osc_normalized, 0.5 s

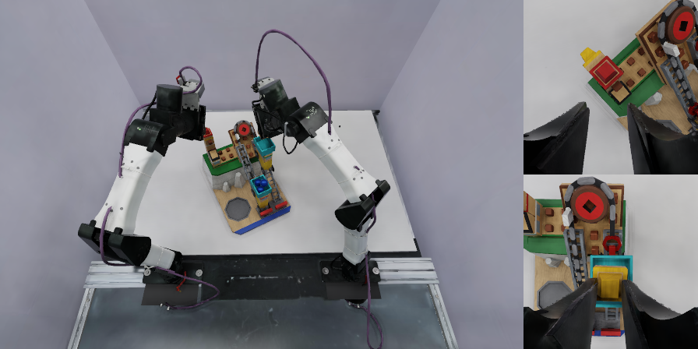R 369 -8 324, 68 34 -65, 44 -90 -2, 20. L 366 198 330, 77 -23 -59, -28 -96 0, 37. Camera -173 14 950, 51 -2 -86, -1 -100 1

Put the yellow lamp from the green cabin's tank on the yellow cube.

[-0.283, -0.243, 0.124, -0.016, 0.010, -0.231, 0.85, 0.000, 0.000, 0.000, 0.000, 0.000, 0.000, 0.22]
